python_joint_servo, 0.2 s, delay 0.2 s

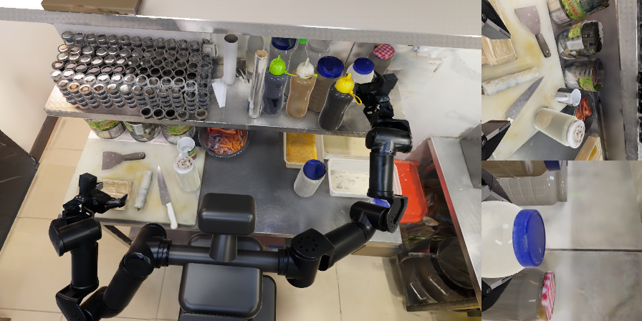R joints -61 -54 21 -75 -57 34 16, 691 -442 472, 96 27 0, 27 -96 0, 93. L joints 36 28 74 -152 26 76 -67, 254 439 225, 74 -30 -60, -36 -93 2, 107. Camera -165 -45 1275, 49 2 -87, 7 -100 2
right.servo_j([-1.066, -0.951, 0.364, -1.313, -0.987, 0.593, 0.272])
right.gripper.move(0.093)
left.servo_j([0.626, 0.493, 1.297, -2.659, 0.462, 1.329, -1.164])
left.gripper.move(0.107)

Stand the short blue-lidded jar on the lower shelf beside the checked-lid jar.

right.servo_j([-1.042, -0.934, 0.370, -1.311, -0.983, 0.567, 0.251])
right.gripper.move(0.107)
